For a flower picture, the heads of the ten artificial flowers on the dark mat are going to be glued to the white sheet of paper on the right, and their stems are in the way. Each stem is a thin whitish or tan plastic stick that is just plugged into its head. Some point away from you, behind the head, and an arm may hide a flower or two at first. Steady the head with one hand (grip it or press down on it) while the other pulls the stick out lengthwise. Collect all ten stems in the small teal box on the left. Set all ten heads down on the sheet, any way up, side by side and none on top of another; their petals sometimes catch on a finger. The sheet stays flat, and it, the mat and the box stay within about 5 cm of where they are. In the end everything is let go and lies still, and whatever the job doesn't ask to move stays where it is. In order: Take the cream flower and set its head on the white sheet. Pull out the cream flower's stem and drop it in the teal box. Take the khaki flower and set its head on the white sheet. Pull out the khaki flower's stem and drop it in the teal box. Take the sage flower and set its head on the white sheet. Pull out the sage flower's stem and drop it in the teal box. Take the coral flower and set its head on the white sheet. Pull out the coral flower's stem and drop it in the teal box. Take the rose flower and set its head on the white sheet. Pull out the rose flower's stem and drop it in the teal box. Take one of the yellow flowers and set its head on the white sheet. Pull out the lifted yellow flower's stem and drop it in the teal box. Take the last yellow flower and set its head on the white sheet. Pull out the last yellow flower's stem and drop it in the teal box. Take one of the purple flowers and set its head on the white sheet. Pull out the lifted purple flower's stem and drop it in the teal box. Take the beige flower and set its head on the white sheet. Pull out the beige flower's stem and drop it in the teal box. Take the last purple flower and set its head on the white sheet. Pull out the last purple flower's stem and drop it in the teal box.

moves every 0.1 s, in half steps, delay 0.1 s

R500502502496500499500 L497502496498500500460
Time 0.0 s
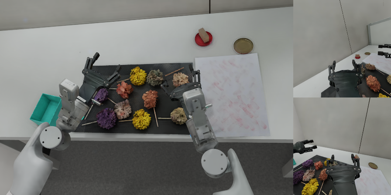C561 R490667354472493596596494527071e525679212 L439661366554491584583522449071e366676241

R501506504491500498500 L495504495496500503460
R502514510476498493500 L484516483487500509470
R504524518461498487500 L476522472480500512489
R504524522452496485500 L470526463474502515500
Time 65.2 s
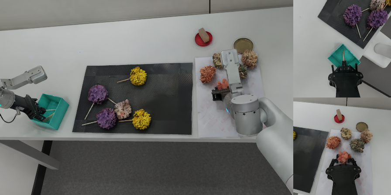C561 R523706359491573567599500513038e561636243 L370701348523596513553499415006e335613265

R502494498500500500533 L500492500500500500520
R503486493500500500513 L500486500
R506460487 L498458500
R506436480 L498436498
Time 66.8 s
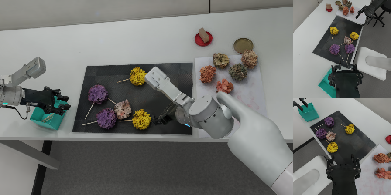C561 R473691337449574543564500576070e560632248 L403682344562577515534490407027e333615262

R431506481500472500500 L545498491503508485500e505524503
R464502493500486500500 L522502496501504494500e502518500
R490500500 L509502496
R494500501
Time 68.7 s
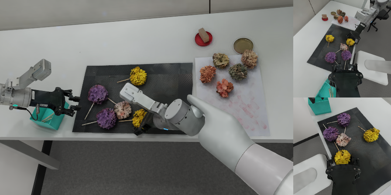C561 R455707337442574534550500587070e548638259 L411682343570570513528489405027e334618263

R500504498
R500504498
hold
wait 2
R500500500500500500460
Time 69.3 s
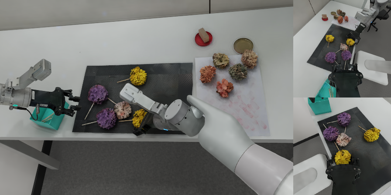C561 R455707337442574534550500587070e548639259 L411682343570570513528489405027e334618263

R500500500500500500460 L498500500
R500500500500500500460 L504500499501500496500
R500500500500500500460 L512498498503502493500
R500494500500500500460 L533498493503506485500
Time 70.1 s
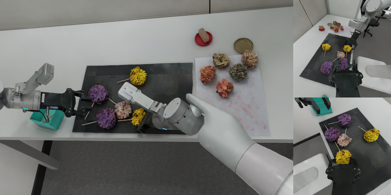C561 R455703336442575533550500587049e549637259 L423681341583555510518490402027e336623265

R522426508505496513490 L575502485508514468500
R549436511507492525490 L569502486507512472500
R566440515510488539490 L565502487505512475500
R566468515505494527490 L541500492502508481500
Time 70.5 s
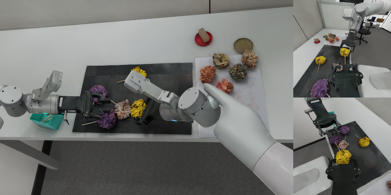C561 R462687338426560531542505590049e555633254 L440680338594533503505493400027e342631269

R543486510503498516490 L522502496502504489500
R515490503502498508490 L506500501
R511498502
R502496502
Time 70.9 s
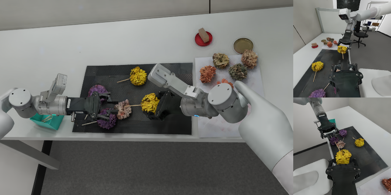C561 R467686339422555531541506591049e558632251 L442681337596529501503494400027e344634270

R502496502
R502496502
R502496500
R502496502
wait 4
L504500501
L511500502498498502500
L521502504
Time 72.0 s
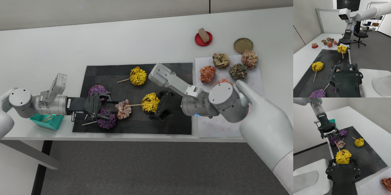C561 R468685339422555531541506591049e558632251 L443680338596529502504494400027e345634271

L531506502
L539510502
L543516502
L533514500
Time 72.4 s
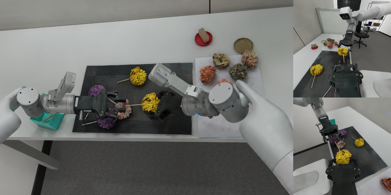C561 R468685339422555531541506591049e558632251 L451681338596528503504494400027e348635273

L520514498
L506510501
L502508498
L500506498
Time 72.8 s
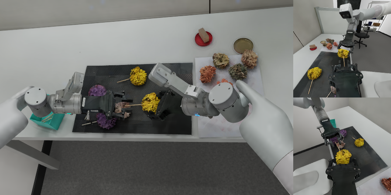C561 R468685339422555531541506591049e558632251 L453682338596528502504494400027e350636274

L500506498
L500506498
L500506498
hold
hold
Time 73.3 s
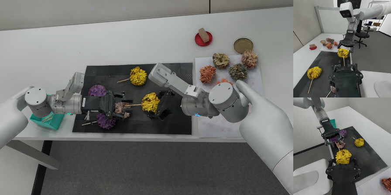C561 R468685339422555531541506591049e558632251 L453683338596529502504494400027e350636274

L500500500500500502473
L500500500500500502473
L498498500500500500484
hold
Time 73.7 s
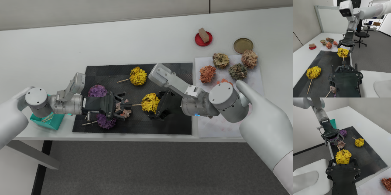C561 R468685339422555531541507591049e558632251 L453683338595530502504493400001e349636274

L492498502
L486496501
L467494500
L455492499
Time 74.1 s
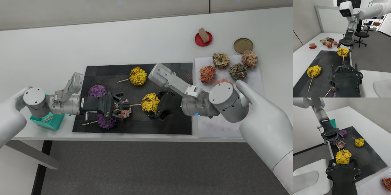C561 R468685339422555531541507591049e558632251 L450683338595530502504493400001e348635273

L462492502
R502500500 L474492503
R527504505500510498490 L461494508498494513499
R551506508497518496490 L440496514496488523499
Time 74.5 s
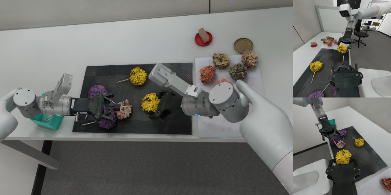C561 R469685340423555532542506590049e559632250 L443683338595532502505492400001e345633271

R585512510493530493490 L411492516493484536499
R607514513492538491490 L393496515489480545499
R621518515492540489490 L382490521489478547499
R619518513492540491490 L383490519489478545499
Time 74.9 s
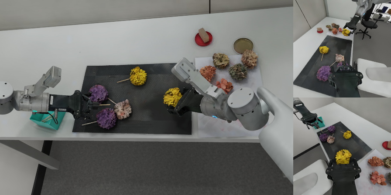C561 R491687344437561549565507576049e565629241 L421683341578561511523488403001e336623265

R621516515492542491490 L383490519489478547499e480466480
R621518513492542489490 L385490519489478547499e490472490
R619516513492540489490 L388486522489478545499
R619516513490540492490e507504474 L386488521489478545499
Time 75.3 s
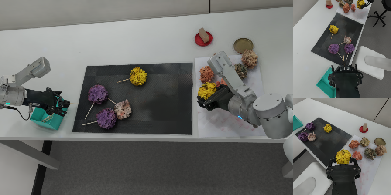C561 R513690347456567560583505555049e568626234 L399683344554583514540490409001e333616262

R622518517492542491490e504508481 L390494522489480545499
R621520515492542491490 L394498519489480545499
R603528514493536493490 L425518515492486532499
R587534517495530493490 L453534511496490519499
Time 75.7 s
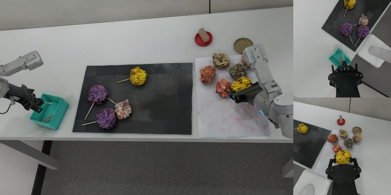C561 R540693351483572567597501524049e569627232 L374684348521597512556498417001e335611265

R544550518495516497490 L478556504498496509499
R512560520496506501490 L494570499
R495562515 L502566498
R492556512 L504556499
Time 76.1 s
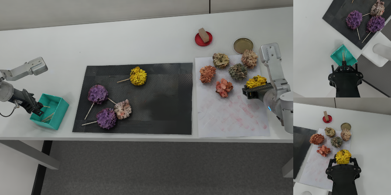C561 R547702356489574567599500516049e567631235 L371696348517598511558500418001e336613267

R493538505 L504534499
R494524501 L504518499
R496512499 L503506504
R495508497 L503502504
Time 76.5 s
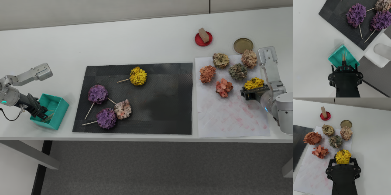C561 R546707357489574566599500516049e565633237 L371701348517598511558499418001e337615267

R495508497 L504500501
R495508497 L504500501
R495508497 L504500501
R498504498 L504500501
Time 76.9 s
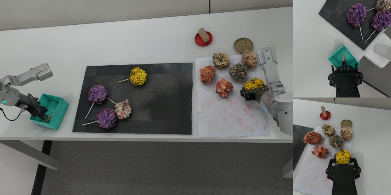C561 R546707357489574566599500516049e565633238 L371701348517598511558499418001e337615267

L504502501
hold
hold
hold
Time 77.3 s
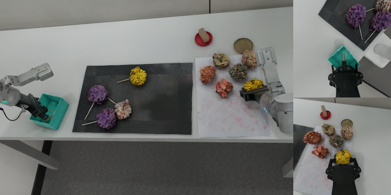C561 R546708357489574566599500517049e565633238 L371701348517598511557499418001e337616267

hold
R500500498500500500523 L500500500500500500527
R500500498500500500523 L500500500500500500527
R499492496500500500519 L500492500500500500520
R503484495502500500505 L500486500500500500505
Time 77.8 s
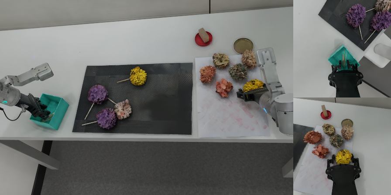C561 R545707356489574566599500517070e565632237 L372701348517598511557499418026e337615267

R506458487 L498458500
R508436480 L496438499
R501432484 L496436503
R492438489502498500500 L500446502
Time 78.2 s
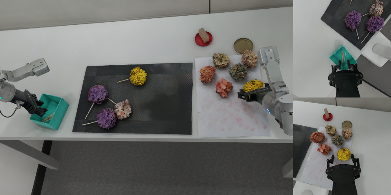C561 R546700353489574566599500517070e567630234 L372692348518598511557499418027e336612267

R452458505504488501500 L514464499503500493500
R423472521509480502500 L528480497504502489500
R388484530509474506500 L538488497505504485500
R376488535509472506500 L546490495507504482500
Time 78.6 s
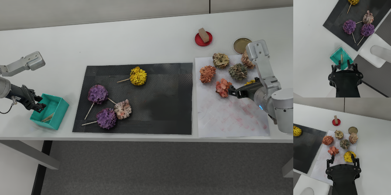C561 R532693355479571567596501529070e566629236 L378685348525596513555497417027e335611265

R372488536509470506500 L546490495507504482500
R374488535509470506500 L548492495505506483500
R374492535509472506500e461534551 L546492495505506483500
R374494535509472506500e453536552 L546492495507504482500
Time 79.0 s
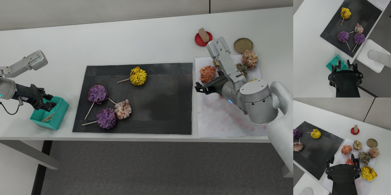C561 R506691362462566565587501549070e560634246 L389683348538591516551494414027e334613264

R372496534510470508500 L546490495507504482500
R374498533509470506500 L546490493505506483500
R374498535509472506500 L546490495505506483500
R374498535509472506500 L546492495505504483500
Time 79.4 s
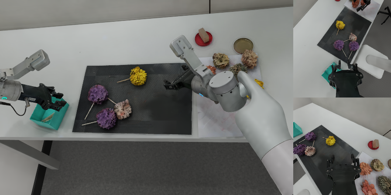C561 R480692369446560559574502567070e549639257 L399681347550584519547491412027e333616262

R384500533509474504500 L544492493505504485500
R394500531509476504500 L540494494506504487500
R431500520505484503500 L524496497504502491500
R465500511502492502500 L509500496
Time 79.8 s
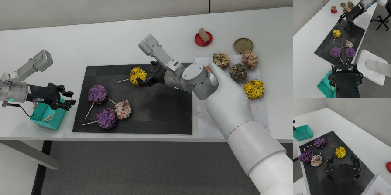C561 R459693374434555552562500578070e537640267 L407679346559578520544490411027e333617262

R491498508
R497496505
R498494502
R498496502
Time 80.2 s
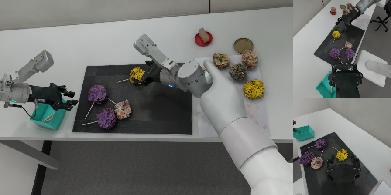C561 R458693375434554551561500579070e534640269 L408679346559578520544490411027e333618262

R498496502
R498496502
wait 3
R498506500
R496512501
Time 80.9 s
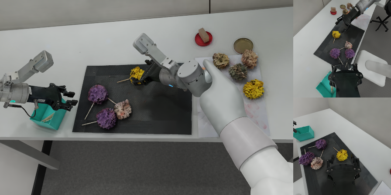C561 R458692375434554552561500579070e534641269 L408679346559578521544490411027e333618262

R487536505
R479558508
R475566509
R480562510
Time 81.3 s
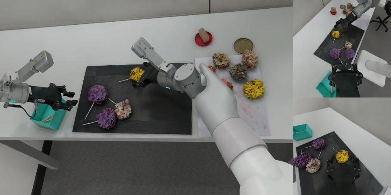C561 R454701377433554552561499579070e527643271 L407679346559578520544490411027e333618262

R487544507
R493526504
R498512500
R500506498
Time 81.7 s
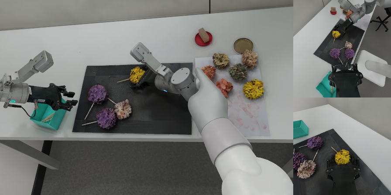C561 R452706379434554552561500579070e521645272 L407679346559578520544490411027e333618262

R502504498
R502504498
R502504498
R502504498
R502504500
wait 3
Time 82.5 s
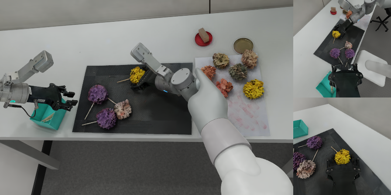C561 R452707378434554552561500579070e521645272 L407679346559578520544490411027e333618262

hold
R498500498500500500460
R500500498500500500460
R500500500500500500460 L504498501500502498500
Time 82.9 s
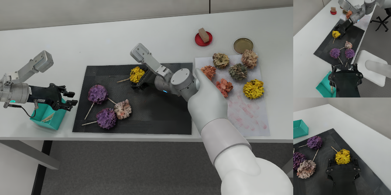C561 R452707378433554551561500579051e521645272 L407679346559578520544490411027e333618262

R502500502500502500460 L510498500501502496500
R502492502500500500460 L527496501504502489500
R500486500500500500460 L543494500505504485500
R502458502 L553494498507506482500
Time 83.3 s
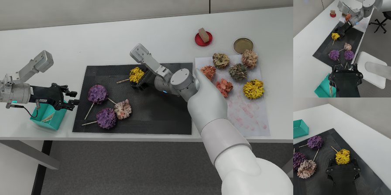C561 R452707378434555551561500579051e523644272 L412679346564574521543489410027e333619262

R501432504 L560494496508508480500
R503424495501498506490 L560494496508508478500
R505432483498496511490 L560494496508508478500
R520446445491488526490 L558494497508506480500
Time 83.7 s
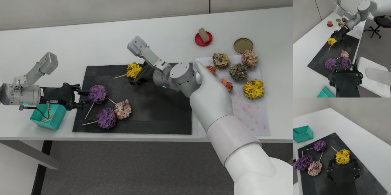C561 R452696376432554550560502580051e529642271 L422677346574564521537488408027e334622263

R530450413485482540490 L558494497506506480500
R544468402480484543490 L556494497506506480500
R535468401482482542490 L551496500507506482500
R524480434487488529490 L533498500504504489500
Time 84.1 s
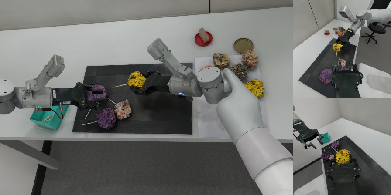C561 R458685356412534533543530585051e541643262 L434676345583551521531488406027e336626264

R516492468494496513490 L518496500503502493500
R504492487499498506490 L507496503
R502496498 L504498501
R500496502 L503498504
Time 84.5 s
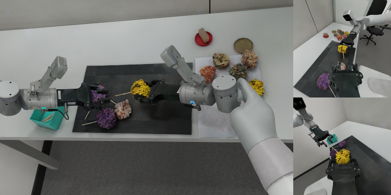C561 R460685352409530530539534585051e545645258 L436676345585549521530487406027e337628265

R500496502 L503496504
R498494500 L502496502
R498494500 L502496502
hold
hold
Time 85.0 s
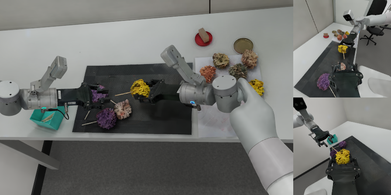C561 R460684352409529530539534585051e545645258 L436676345585549521530488405027e337628265

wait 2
L504500501
L509502502500498502500
L515506503
L523510502499498504500
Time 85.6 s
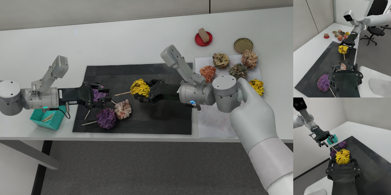C561 R460684352409529530539534585051e545645258 L438676346585549522531489406027e338628266

L533518504
L540524504
L527524505
L515520501
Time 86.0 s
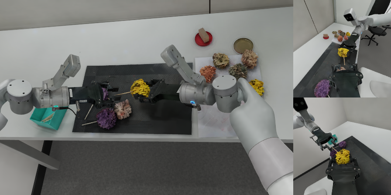C561 R460684352409529530539534585051e545645258 L445679347584550522532489406027e342630269

L504512501
L500508500
L498506498
L500506498
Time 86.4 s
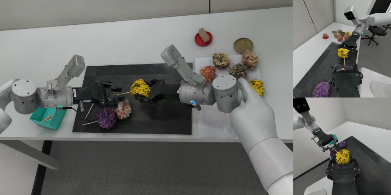C561 R460684352409529530539534585051e545645258 L446679347584550522532489406027e343630270

L500506498
L500504498
hold
hold
L500502498498500500472
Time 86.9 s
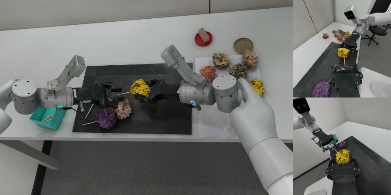C561 R460684352409529530539534585051e545645258 L446680347584550522532489406027e343630270

L500502498498500500472
L500500500500500500484
hold
L492498500
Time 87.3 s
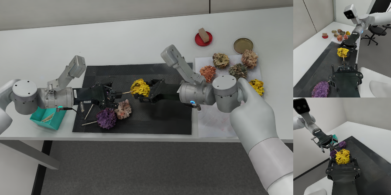C561 R460684352409529530539534585051e545645258 L446680347584550522532488406001e342630270

L485496499
L468490494
L455484489
L460486492
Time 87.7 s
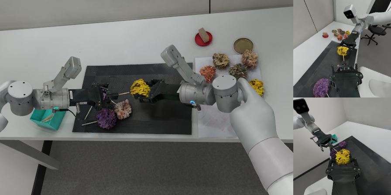C561 R460684352409529530539534585051e545645258 L440679345583551522532488406001e340629268

R502500500 L475486497
R522504496499508496490 L465490501498498509499
R542506494498516492490 L448492504495496517499
R575512485499526486490 L420496508491494526499
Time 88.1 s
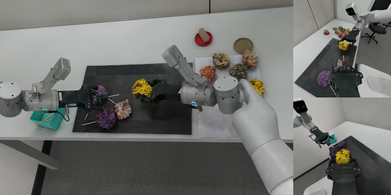C561 R464685352412532535545533583051e549644253 L432679345579557522535488407001e336626264

R596516479501534484490 L400500510488492533499
R613520472500538482490 L391498514489488537499
R614520469498538480490 L391496514491488536499
R616518469498540480490 L393496513491490535499
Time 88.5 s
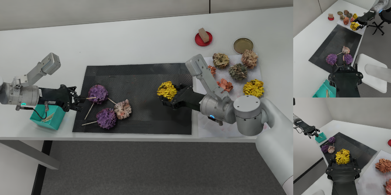C561 R483687349427541555567526570051e560640240 L413681346563575520542489410001e334620263

R617518471500540480490 L393498513489488535499
R614520469500540480490e532468426 L392498511489488535499
R614518469498540480490e526466434 L392496511489490535499e506478509
R614520469498540482490 L398500512489490535499e511480514
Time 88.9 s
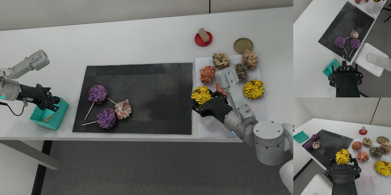C561 R511690343457550575590513542051e569632224 L387682347535592516552495415001e334613263

R617520471500540480490 L406504510488490533499
R598530479498534482490 L432522507491492524499
R579536486499528486490 L456536507495494515499
R543548502498516492490 L480554502497498507499
